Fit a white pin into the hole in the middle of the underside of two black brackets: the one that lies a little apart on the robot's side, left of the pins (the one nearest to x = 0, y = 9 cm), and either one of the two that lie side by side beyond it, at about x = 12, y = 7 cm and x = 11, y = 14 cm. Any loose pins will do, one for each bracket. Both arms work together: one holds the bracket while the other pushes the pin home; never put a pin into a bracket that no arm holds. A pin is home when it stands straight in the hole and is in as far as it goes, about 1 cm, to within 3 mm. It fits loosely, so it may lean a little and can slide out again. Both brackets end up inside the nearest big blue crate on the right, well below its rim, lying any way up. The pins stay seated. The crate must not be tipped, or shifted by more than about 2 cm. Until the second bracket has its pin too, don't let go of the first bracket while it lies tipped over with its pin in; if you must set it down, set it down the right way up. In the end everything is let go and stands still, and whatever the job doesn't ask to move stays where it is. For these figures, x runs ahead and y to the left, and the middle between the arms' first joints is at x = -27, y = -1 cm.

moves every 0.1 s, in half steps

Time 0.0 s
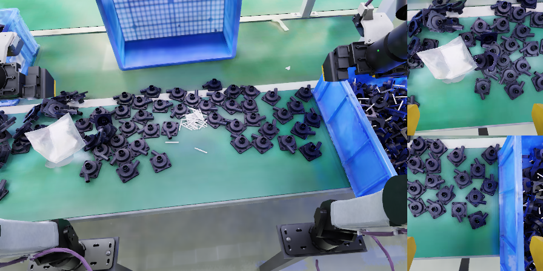C557 R581600358497589546600499508093 L407602346501589545600496505093

R478510499500494500460
R456522495500488500460
R422540491500480500465
R399544485502476500484
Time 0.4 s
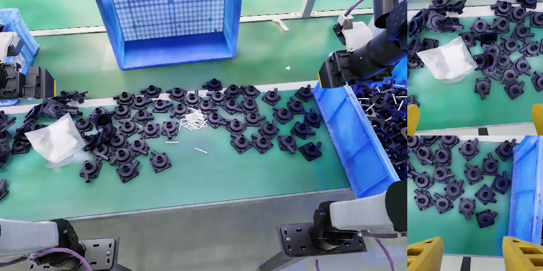C557 R572607357492591541598501518042 L407602346501589545600496505093

R383544484506474498492
R379546488508474499500
R378552492508476501500
R380552494508476501500
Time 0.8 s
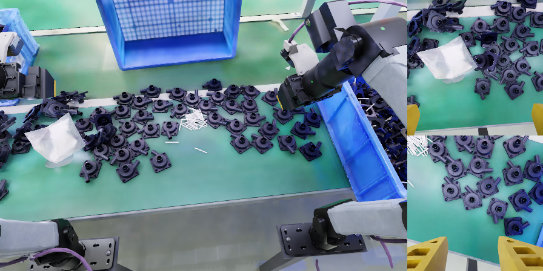C557 R550617352484592536592501540038 L407602346501589545600496505093

R378552498510478503500
R376552502510476503500
R371560504508476503500
R369566506506476500500
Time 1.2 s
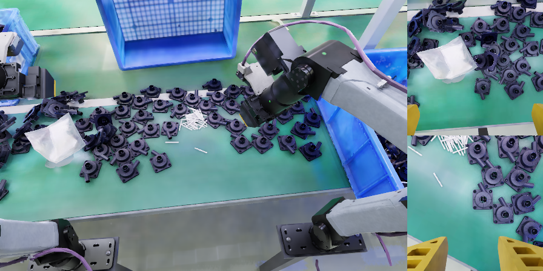C557 R529627349476592533582500558038 L407602346501589545600496505093

R368566504506474502500
R366564503506474502500
R364564503506472502500
R362564501504472502500
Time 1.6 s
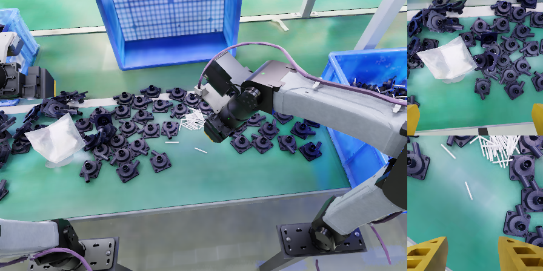C557 R508640347473593526569500572038 L407602346501589545600496505093

R358558501506470504500
R352546502507466508500
R348536502507464512500
R352536500505464510500
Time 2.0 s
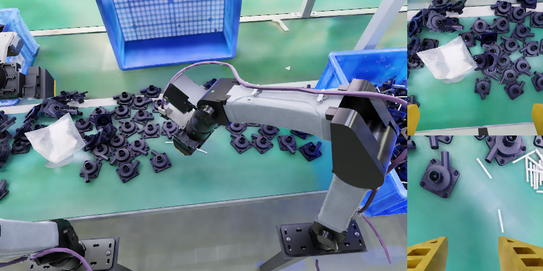C557 R487652346470593521557500582038 L407602346501589545600496505093

R376530498505468510500
R398524495503472508500
R436508496504480506500
R458494501504488506500
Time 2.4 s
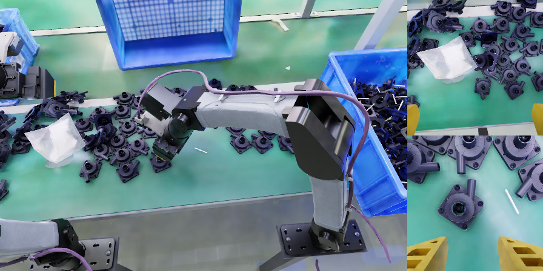C557 R474658345466592518547500588038 L407602346501589545600496505093

R476490500502492506500
R480490499502494504500
R480490499502494504500
R482492499502494504500
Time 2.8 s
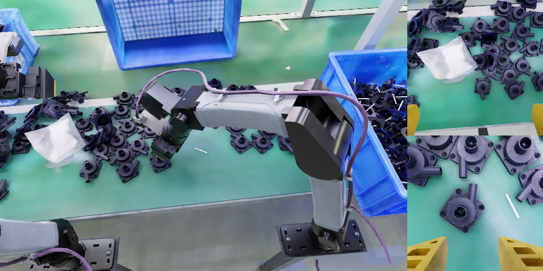C557 R473657346465592518546500589038 L407602346501589545600496505093

R484494499
R490502495
R496504498
hold
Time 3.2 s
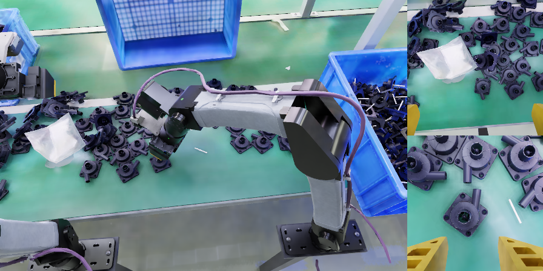C557 R472656345464591518544500590038 L407602346501589545600496505093

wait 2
R498510498
R494522498
R490542493
R489560487
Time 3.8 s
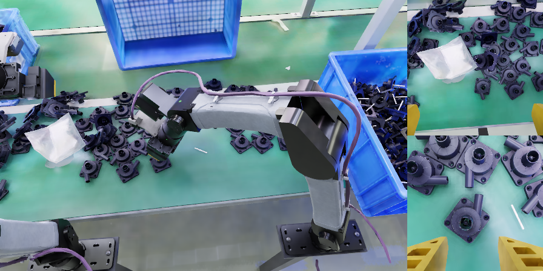C557 R469658345462591518543500590038 L407602346501589545600496505093

R493572486
R497578486498504496500
R503570492498506496500
R504558498498508498500
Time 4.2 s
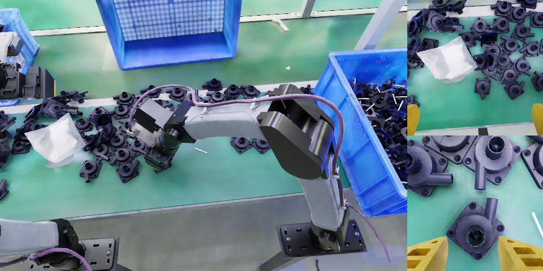C557 R467668343462591517541500591038 L407602346501589545600496505093

R508544501498508498500
R510538499498508498500
R514530497498508498500
R518528497496508496500
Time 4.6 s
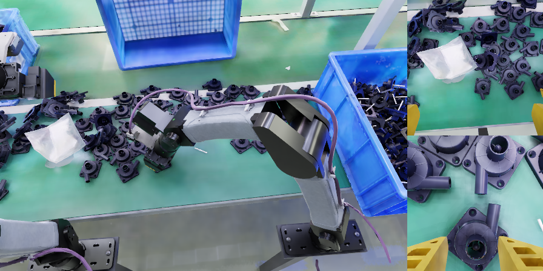C557 R465670344461590517541500591038 L407602346501589545600496505093

R518524495496508494500
R518522495496508494500
R520522495496508494500
R518522495496508494500
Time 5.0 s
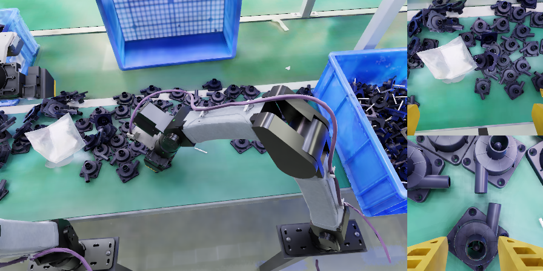C557 R466671344461590517542501591038 L407602346501589545600496505093

R518520495496506496500
R512514497
R508506501
hold
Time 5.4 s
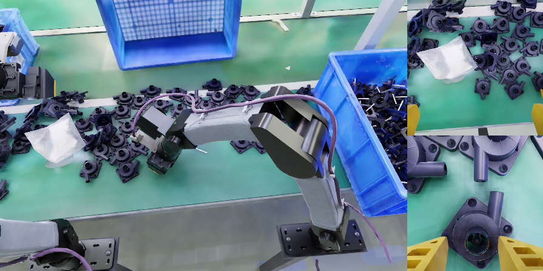C557 R468673343463591516544502590038 L407602346501589545600496505093

R500498504
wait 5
R502498504502500498490
R501498508502500500490
R502498506500500500467
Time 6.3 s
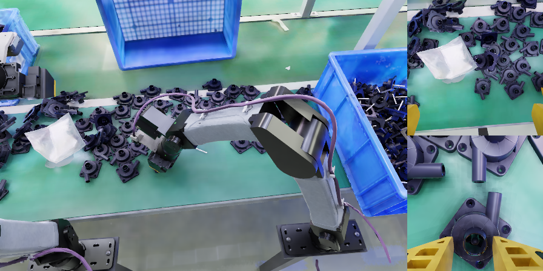C557 R468673343463591517544501590022 L407602346501589545600496505093

R502498504500498500472
R500498500500498500485
R500498500500498500485
R500498500500498500485
R500482500 L518514503500512500460
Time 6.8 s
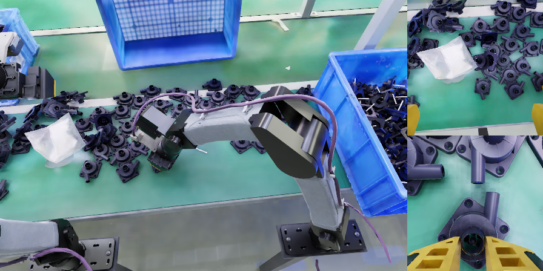C557 R468673343463591518545501590016 L407602346501590545600496505084

R500466500 L538526506500526500460
R510442503496502504490 L571550511502548500460
R518416507493508508490 L595558516506566498469
R543400519487520521490 L615562519512580497479
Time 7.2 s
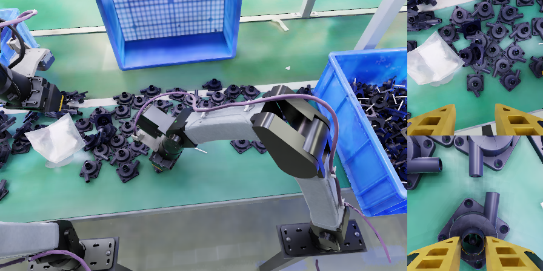C557 R470672343465592517546502589016 L417613346510592537598496483027

R564386534482534535490 L623558524516588495494
R590394542475548546490 L627558526518590495500
R599412544468556556490 L628558528520592493500
R597426544466558562490 L630564530518592493500
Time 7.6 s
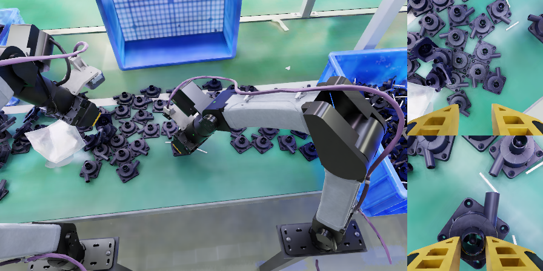C557 R488661351455588517566520572016 L436625348527591531581496442024

R589426544466558566490 L630574530513594491500
R581416545469556570490 L630578530511594491500
R579410545471556572490 L631578526511594491500
R581410545473554574490 L631576520511594489500
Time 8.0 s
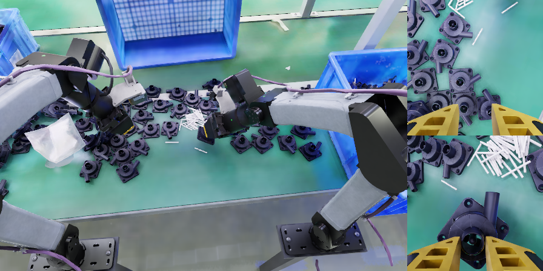C557 R507656359440577523578549540016 L455639352539591515546495412024

R583412545473554572490 L633576517511594489500
R579414543475552571490 L631574516509594489500
R576416541476548569490 L633566523511594487500
R560420532482538561490 L631556524511592485500
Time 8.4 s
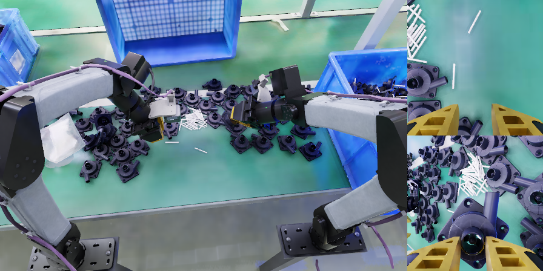C557 R524650367431563535568573505016 L474655355542591495502494400024

R546428525487528551490 L623556518509590485500
R515438509496514538490 L602546507505576486500
R498446500502502526490 L580538497501564488500
R488454495507496518490 L545518485497540492500
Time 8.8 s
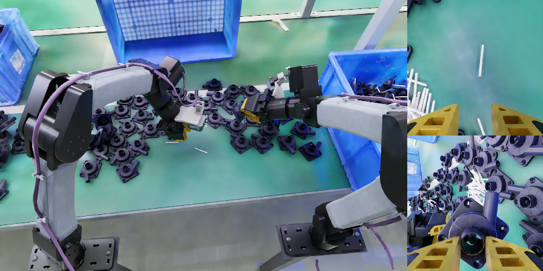C557 R529647370427556539558581491016 L490664360542590486466502406024

R490456495509496515490 L521502477492524493500
R492458497509496513490 L506496472488514497500
R492460495509496511490 L506494472486508497500
R494466498509496509490 L506494474486506497500
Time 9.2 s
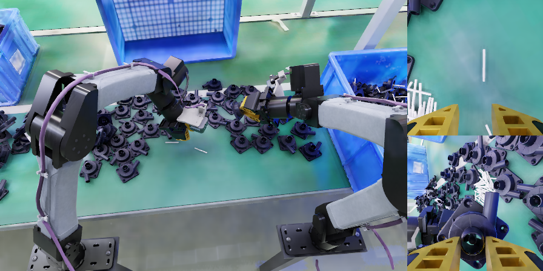C557 R528644370424552540554584494016 L491664360542589485460504408024

R498478500506496504490 L506498472486504497500
R500494500 L504500476486504499500
L503502482490502499500
L503502488494502500500
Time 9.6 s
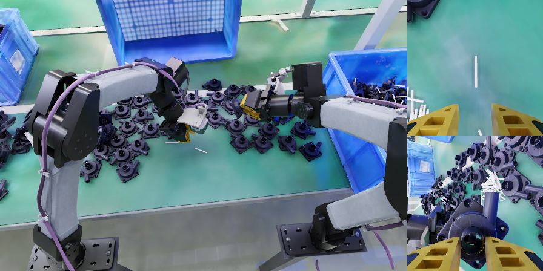C557 R528642370423550540553585496016 L492664358543588480459500409024

L500500494
hold
hold
hold
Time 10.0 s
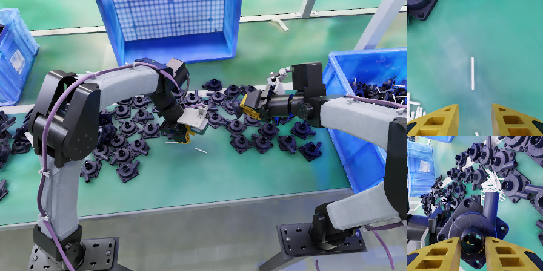C557 R528641370423550540553585496016 L492664357543588479458499409024

hold
L506512500
L512524499504500498500
L518540495
L524556496506498496500
L522558499506496496500
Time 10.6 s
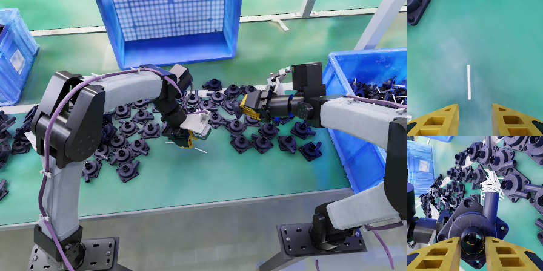C557 R528642369423550539553585496016 L494668355542588478456499410024

L522556507506494496500
L515542513504494498500
L511534515504494498500
L505530512502494500500
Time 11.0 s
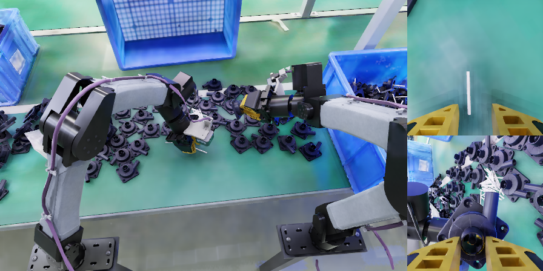C557 R528642369423550539553585496016 L496674355543588478456499410024

L505526510
L503524510500496500500
L503522508
L503516508
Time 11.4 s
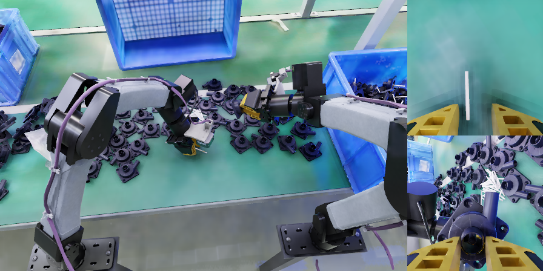C557 R528642370423550539553585496016 L495677354542588477457497410024

L505508510
L505504512504496498500
L505504512504496498500
L505504512504496498500
L505504512504496498500
L505504510504496498500
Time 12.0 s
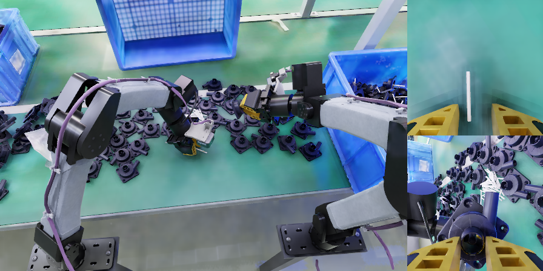C557 R528642370423550539553585496016 L496677355542588478457498410024

L503504508
L502504506
hold
L498504500
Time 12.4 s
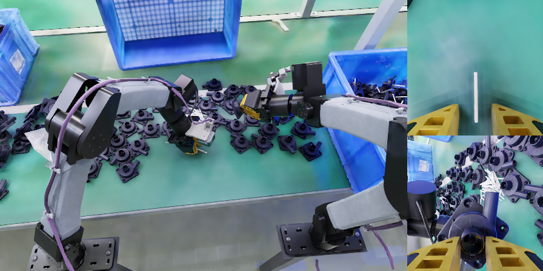C557 R528642370423550539553585496016 L497677356543588479458499409024

L496502498
L496502498
L496502498
L498502498
L496502498
L496502498
L498502498
L498502498
L498502498500500502477
L498502498500500502477
L496502498500500502493
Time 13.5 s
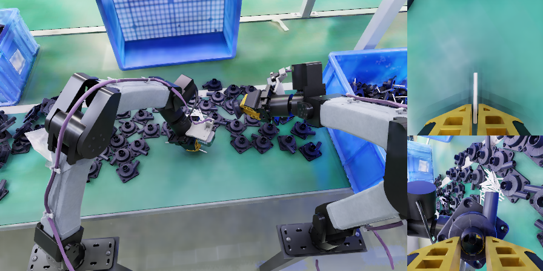C557 R528642370423550539553585496016 L497677356544588479458499409001

L496502498
L496502498
L496502498
L492486499
L486470501
L474444498496492506500
L462418494489484509500
R481500489497496508490 L447396479481466517500
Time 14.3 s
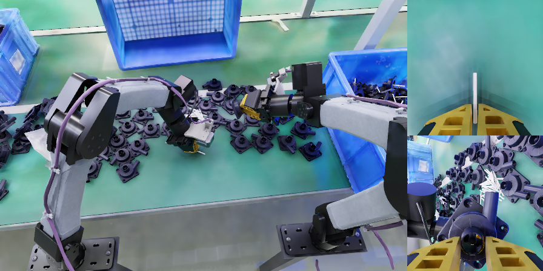C557 R528642370423550539553585496016 L494676354540588476461493408001

R461504475493490516490 L437378476477450521500
R429508453486482531490 L432372468473436522500
R398514429479472543490 L425384455464430526500
R376520410471466552490 L420400441458424531500
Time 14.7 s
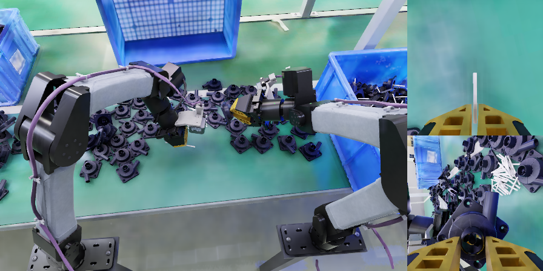C557 R518644365415544531544590494016 L486662350538590477490479403001

R368510405470462558490 L418410437454422533500
R374496410472464562490 L418410435454422533500
R379484414476466563490 L420406435456422533500
R402472428482472557490 L434412442460430529500
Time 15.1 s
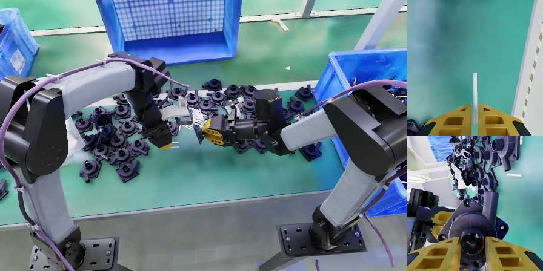C557 R498651353404525510524596483016 L476652343533590471530461413001

R424460439489476549490 L447420449464440526500
R459454457496486538490 L472434464473456518499
R484458469500490526490 L491444479483470513500
R498468476501494516490 L504446496494482506500
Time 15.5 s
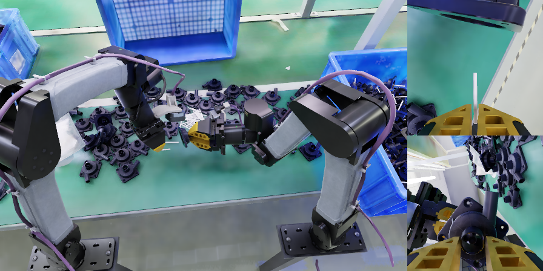C557 R490647349401510504509598482016 L472648339531589466551454428001

R502484476499494510490 L512452503498488502500
R504496476496494504490 L508460501500494500500
R504500474496494502490 L506468496
R502504476496494500490 L502472494
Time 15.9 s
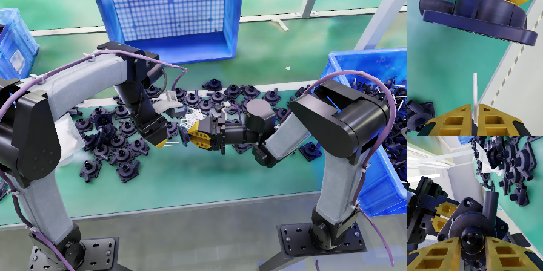C557 R491646348400507503506598482016 L473646340531589467555455429001

R501502484 L500472494
R501498492 L500472496
L500472496
L502476496
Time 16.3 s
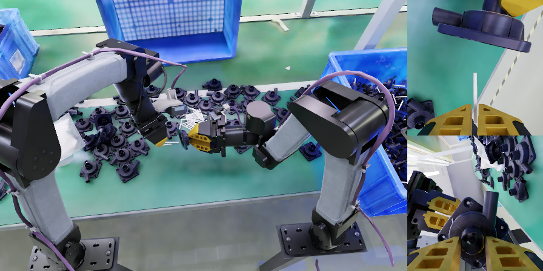C557 R491646346400507501507598481016 L473644340531589467555455430001

L500484496
L500490494
L500492496
L502494500
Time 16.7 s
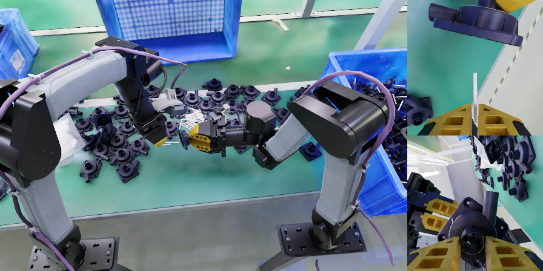C557 R491646346400507501507598481016 L473643339531589466555454430001

L502494500
L504494502
L502494502
L502494502
L502496500
L502496500
L502496500
L502496500
hold
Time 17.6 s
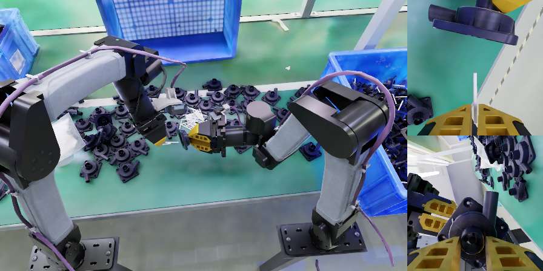C557 R491646346400507501507598481016 L473642339531589467555455430001

hold
hold
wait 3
L510502505
L518502507
